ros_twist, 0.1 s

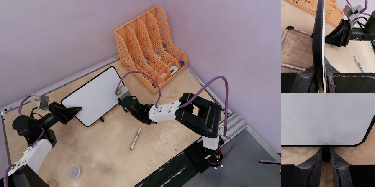R 447 -65 20, 87 16 -47, 19 -98 1, 14. L 486 148 136, 19 -98 0, -85 -16 50, 5. Camera 138 -2 740, 37 -22 -90, -53 -85 -1

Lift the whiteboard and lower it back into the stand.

right_twist: {linear: {x: 0.000, y: 0.000, z: 0.000}, angular: {x: 0.00, y: 0.00, z: 0.00}}
right_gripper: {position: 0.000}
left_twist: {linear: {x: 0.000, y: 0.000, z: 0.000}, angular: {x: 0.00, y: 0.00, z: 0.00}}
left_gripper: {position: 0.000}
